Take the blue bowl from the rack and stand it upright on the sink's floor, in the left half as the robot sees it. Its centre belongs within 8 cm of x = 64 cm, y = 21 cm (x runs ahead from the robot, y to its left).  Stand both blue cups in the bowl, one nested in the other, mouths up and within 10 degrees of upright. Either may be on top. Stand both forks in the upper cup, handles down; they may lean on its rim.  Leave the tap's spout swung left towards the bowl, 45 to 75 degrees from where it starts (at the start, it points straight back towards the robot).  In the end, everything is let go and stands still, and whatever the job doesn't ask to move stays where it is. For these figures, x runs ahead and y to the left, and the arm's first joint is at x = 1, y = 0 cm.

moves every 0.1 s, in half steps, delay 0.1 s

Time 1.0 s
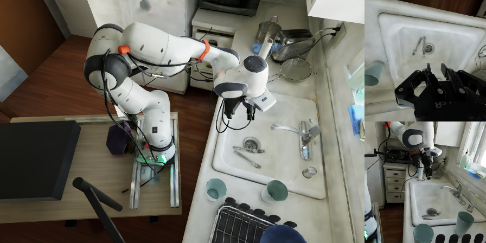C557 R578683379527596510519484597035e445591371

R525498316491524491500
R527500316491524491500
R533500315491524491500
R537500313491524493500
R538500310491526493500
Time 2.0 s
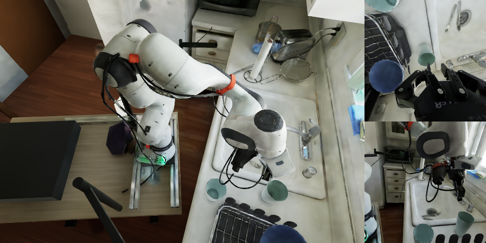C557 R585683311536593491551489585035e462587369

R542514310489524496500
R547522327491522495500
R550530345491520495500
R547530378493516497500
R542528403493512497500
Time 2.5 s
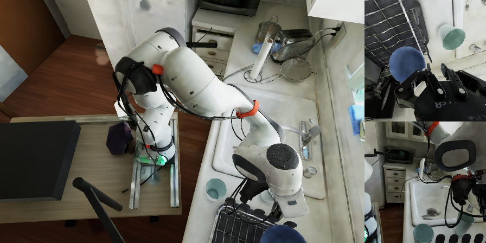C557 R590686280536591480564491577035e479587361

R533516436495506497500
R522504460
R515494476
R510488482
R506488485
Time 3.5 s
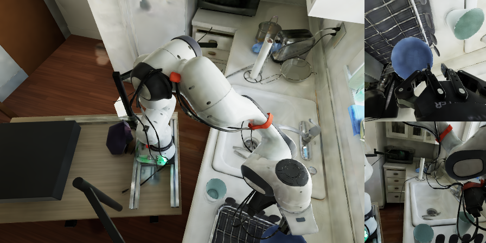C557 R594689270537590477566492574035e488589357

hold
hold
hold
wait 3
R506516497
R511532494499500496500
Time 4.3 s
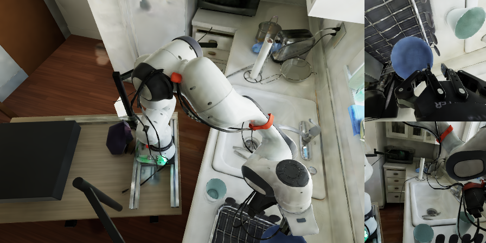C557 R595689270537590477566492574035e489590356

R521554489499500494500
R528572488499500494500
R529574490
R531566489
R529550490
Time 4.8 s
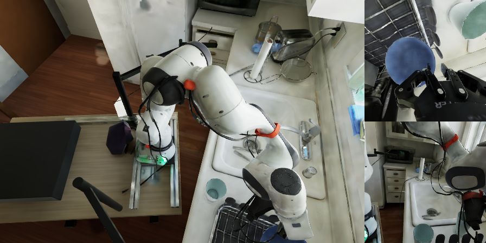C557 R598699268540589477566490574035e496592354

R527538490
R519520493
R514508496
R508500499
R507496503
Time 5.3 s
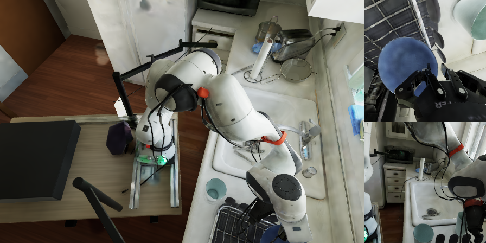C557 R601705266539589476566490574035e503595352

R505496503
R505498505
R503498506
R501498504
hold
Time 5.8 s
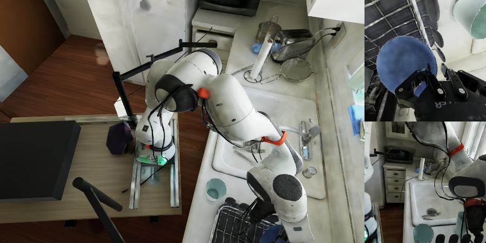C557 R601705266540589476566490574035e503595352

hold
hold
R498498502500500498464
R498498502500500498464
R498498502500500498468
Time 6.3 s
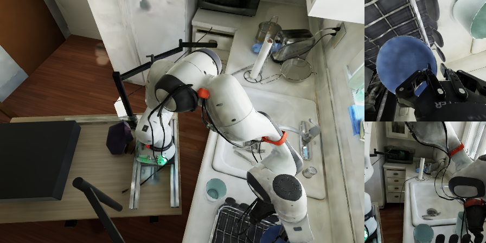C557 R602705266540588476566490574027e503595352

R496500503500500500479
R496500503500500500489
R497502505500500500495
R495504505500500502495
R495504505500500502495
R495504505
R495504505
R497504505
R497504505
R492482503
R488458504
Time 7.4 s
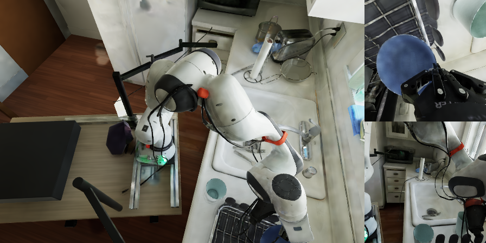C557 R602705266541588476566490575005e502594352

R481430507
R477406509
R469394521
R462394532
R461408536
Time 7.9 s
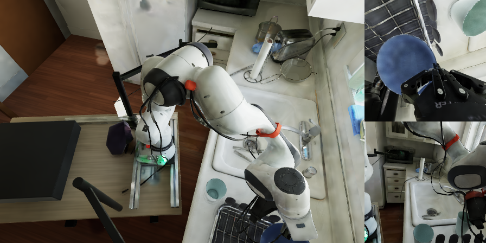C557 R598692268540588475566492575005e493591355

R463422536
R473446524
R484468513
R492482503
R499490496
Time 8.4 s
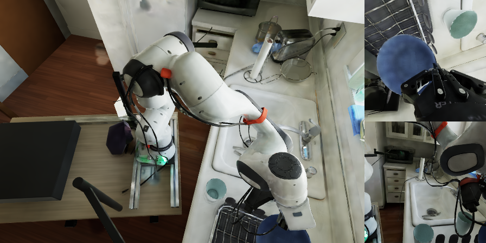C557 R593684273541588476565490575005e483588359

R503490493
R505486491
R505486491
R505486493
R505490495
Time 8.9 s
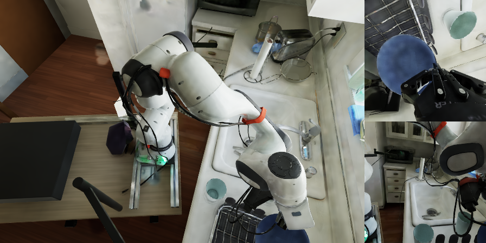C557 R592683273540588476566490575005e482588359

R504494497
hold
hold
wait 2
R493504521498494502495
R486504543496488503495
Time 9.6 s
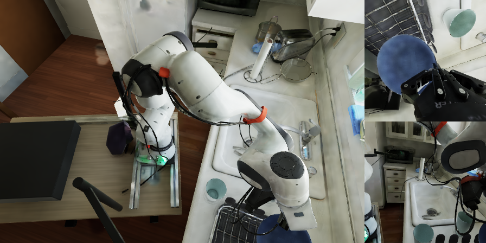C557 R593682272540588476566490575005e482588359

R472506583495476507495
R459506619493468509495
R444504656492458511495
R434502680490452512495
R425500691488448514495
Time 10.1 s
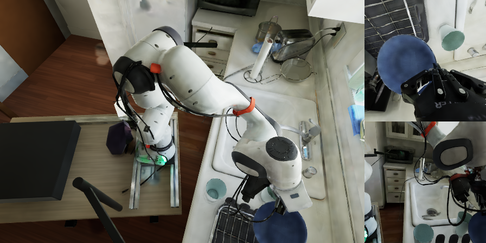C557 R590684288537590479553498584005e474587363

R422500694488446514495
R419502690486444514495
R421504686486444512495
R420506682486444512495
R422506680486444512495
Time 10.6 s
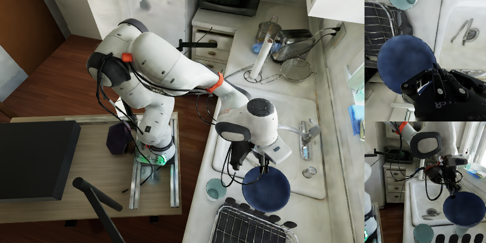C557 R579685323533593484523508597005e452589372

R423508677484444515495
R427508673484444515495
R437514671484444515495
R447520672484442515495
R463532671486442514495
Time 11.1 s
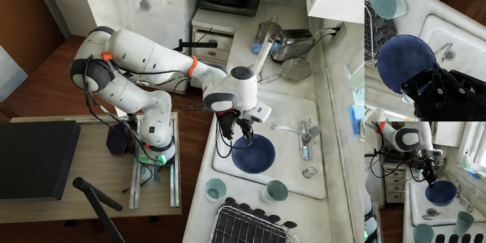C557 R567686357527595487488517598005e435595373

R477540673486440516495
R495554673489440518495
R511564672489440522495
R534574671489442524495
R556582672489442524495
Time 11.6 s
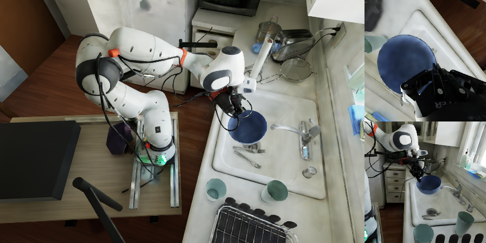C557 R563693391523596484448526582005e441593370

R578594670492444526495
R592602666492444526495
R601610661490444526495
R605614660491444524495
R604622654493448523495
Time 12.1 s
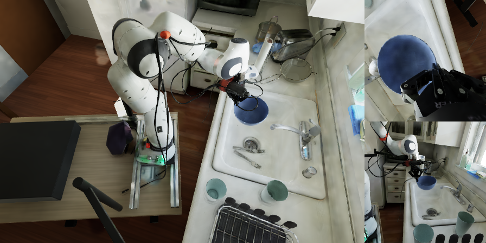C557 R573706416517597482424525560005e470587376

R603630646495452521495
R597640623497458519495
R592650602499466518495
R586656572500474514495
R580658551502480512495
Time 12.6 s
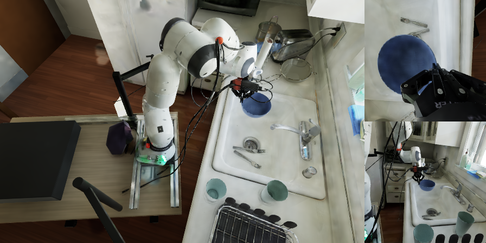C557 R588727436512597479409519536005e506596386

R575656529503488508495
R569654518505492505495
R564650511506494501495
R560648509506496501495
R546634513508498499495
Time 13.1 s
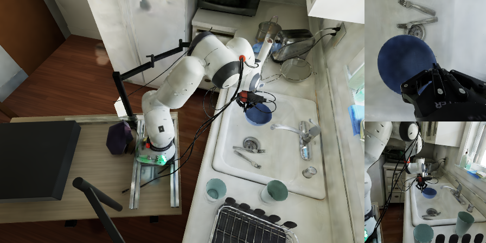C557 R601757436509597477406516530005e529614392

R535620519508500499495
R522596523508500499495
R514578524506500499495
R510562525506500499495
R507556523506500497495
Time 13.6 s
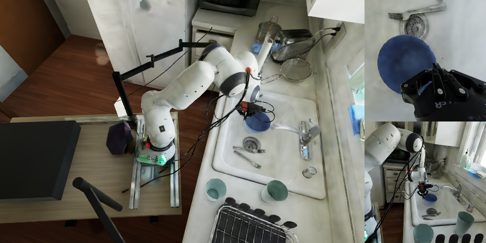C557 R605773435508597478406515530005e537626395

R505540521508500497495
R503528520508500497495
R503518518508500499495
R503510518508500499495
R501510518508500499495
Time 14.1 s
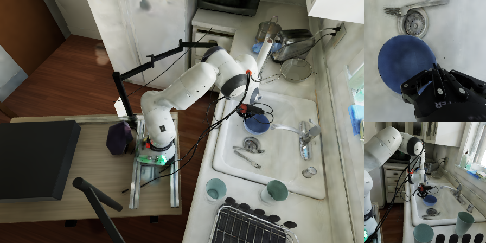C557 R606778436509597477406516530005e539630397

R498510516508500499495
R496510513
R495508509
R495508507
R495508505
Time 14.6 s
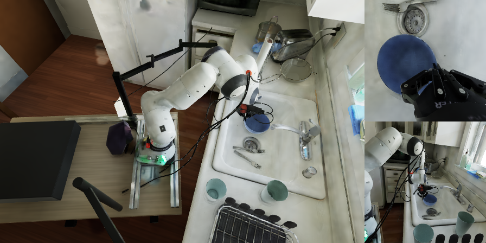C557 R607778437510597480406516530005e539630397

R494508503
R494506503
R494506503
R494504501
R496502501
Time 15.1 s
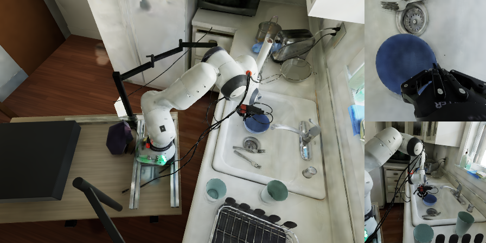C557 R606779438510598481406516530005e539631397

hold
hold
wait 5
R498500500498500502530
R498500500498500502530
R498500500498500502528
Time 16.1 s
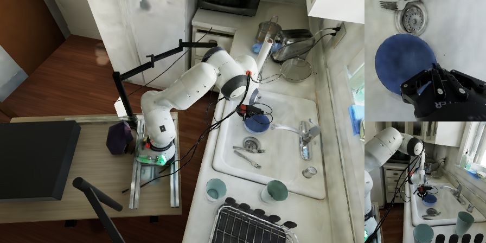C557 R606779438510598481406515530012e539631397

R504492499498498500518
R507464505500498498508
R505440509
R498400498499508496500
R487364484497516496500
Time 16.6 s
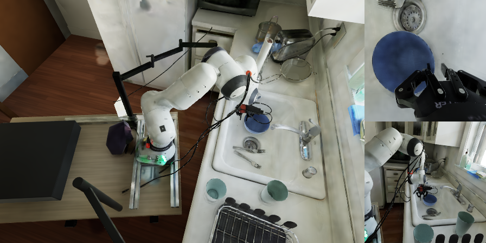C557 R606778440509598482406515530035e538629397

R470340438495534497500
R459328399495552495500
R448326368497564492500
R442330353497570490500
R435334348497574490500
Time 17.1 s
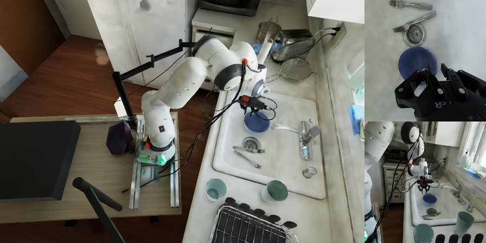C557 R605753431508598481417517553035e528613391

R431338349496576488500
R423346350496576488500
R419352348496578488500
R408364346496578488500
R402374343496580488500
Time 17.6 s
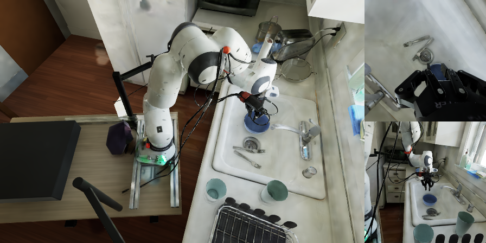C557 R598727407505598479450521584035e506595380

R391388340498580486500
R383400341498580486500
R373416341498580486500
R366426344498580488500
R360440347498578488500
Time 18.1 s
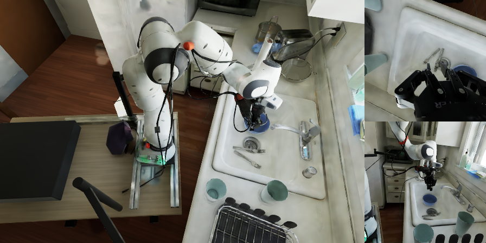C557 R583708378500597477497523597035e480587373

R358448349500576486500
R357454352500576486500
R355458354500576486500
R355458354498576486500
R357460355498576486500
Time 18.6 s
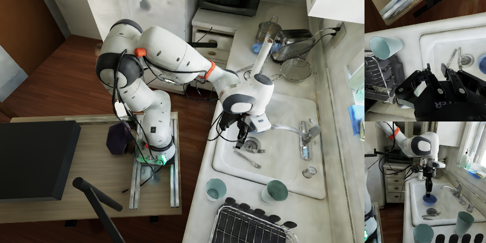C557 R561700350496598479544520588035e454589371

R375476353496578486500
R392494346496580488500
R432526358495576491500
R469554371495572493500
R500562403493556495500
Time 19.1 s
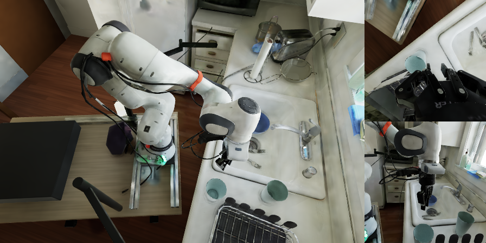C557 R543697324497599484581512558035e441593377

R515566425494542501500
R513546450494526503500
R509524462495516505500
R503508469495510505500
R498498472494508503500
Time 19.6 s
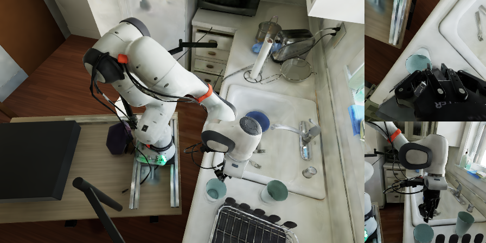C557 R545707315495599485591510540035e452589375

R496496476494506501500
R495496479494506501500
R493498481494504503500
R496500486
R497500494
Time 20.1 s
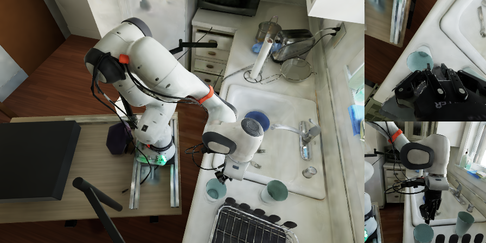C557 R545706313495598483592511538035e453588374

R500502498
hold
hold
hold
hold
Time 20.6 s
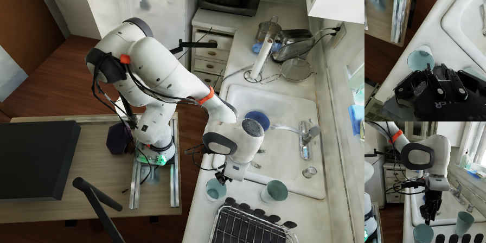C557 R544706312494598483592513537035e455588374

hold
R500514498
R499528496
R499542494
R497552492
R495552493
R493550495
R495534497
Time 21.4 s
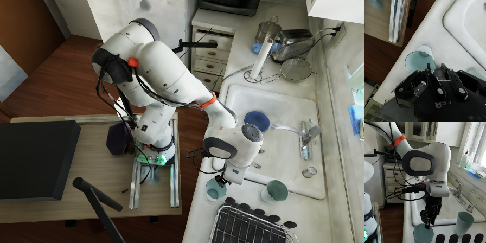C557 R544713310493598482592514537035e460587372

R496520501
R496510503
R498504502
R498504502
R496504503
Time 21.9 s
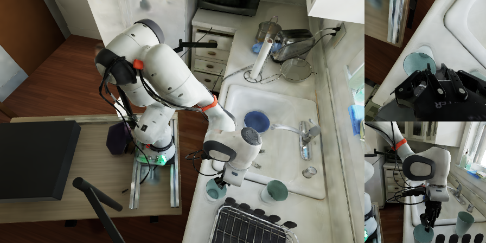C557 R544715310492598483592514537035e462587370

R496504503
R494502503
R496500503
hold
R498496502
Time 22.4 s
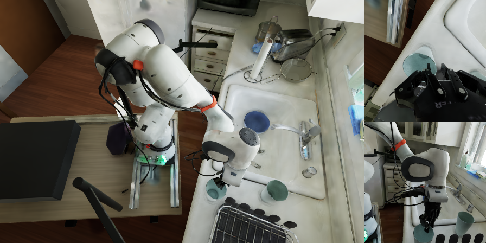C557 R544716310493598483592513537035e462587370

R498496500
hold
hold
hold
hold
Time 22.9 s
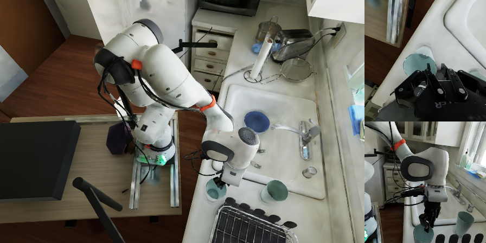C557 R544716310494598483592512537035e461587371

hold
hold
R500500500500500500465
R500500500500500500465
R500500500500500500469
R500500500500500500479
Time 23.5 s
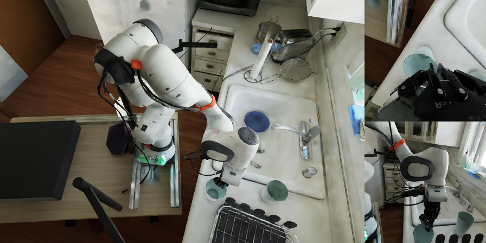C557 R544716310494598483592512537016e461587371

R500500500500500500489
hold
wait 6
R500484500
R500468500
R500448500
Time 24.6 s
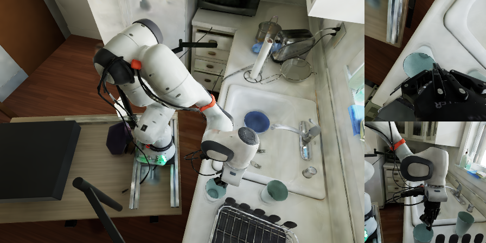C557 R544716310494598482592512537004e460587371

R498430502
R500428502
R503434506
R506454511
R506472515505496503497
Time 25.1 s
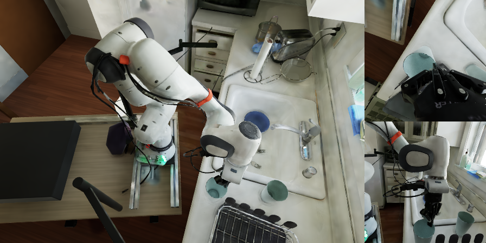C557 R543706308495598480593512536004e454588374

R509486517507496503497
R511492517507496503497
R511492517507498503497
R511492517507498503497
R510492511
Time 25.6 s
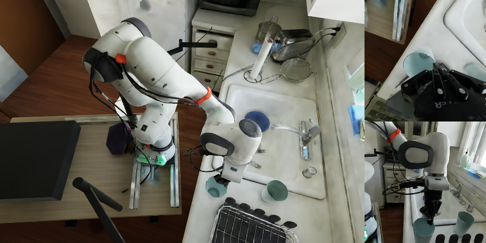C557 R543704309495598481592512536004e452589375

R507494505
R504498501
hold
R502504498
R500504498
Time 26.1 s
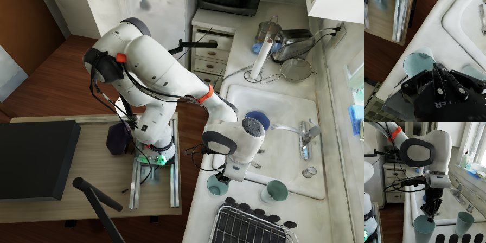C557 R544703310494598483592512537004e452589375

hold
hold
hold
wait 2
R511500521500492498497
R522500541500482498497
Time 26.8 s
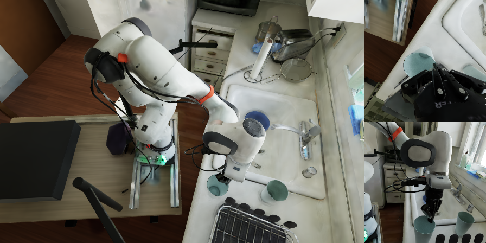C557 R544703310494598483592513538004e453589375

R542500581500468498497
R557500613500456498497
R568500642499446496497
R572498659499438496497
R573498665501434494497
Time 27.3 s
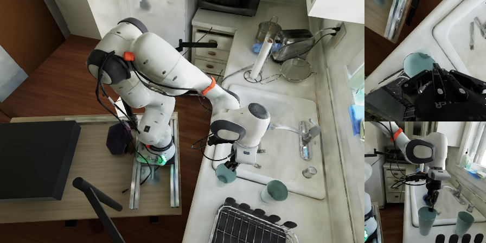C557 R555703328497598482580513558004e453588373

R575498665501432494497
R576502660501432494497
R582504658501432494497
R588512657501432496497
R594518658502432498497
